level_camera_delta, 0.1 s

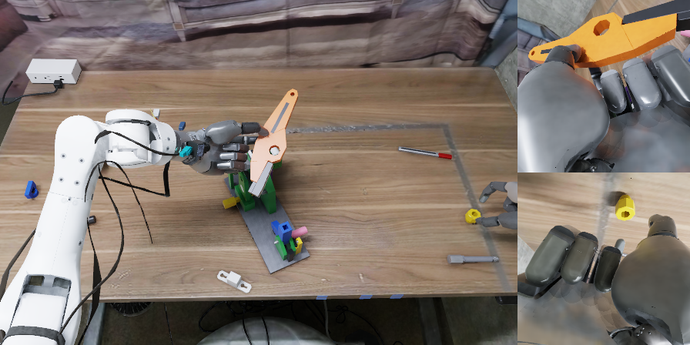R 507 801 448, -28 94 18, -41 5 -91, 44, tips -46 -134 237, -44 -190 237, -14 -141 137, 7 -140 130, 21 -146 122. L 14 621 520, 100 -5 3, 4 99 16, 13, tips -55 158 216, -56 179 216, -25 149 131, -6 151 126, 10 156 118. Camera 877, 0 82 57, 100 0 0

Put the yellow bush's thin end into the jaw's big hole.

R507504507499502502503t500500500i500500500m500500500r500500500 L501502500499499504487t500500500i500501500
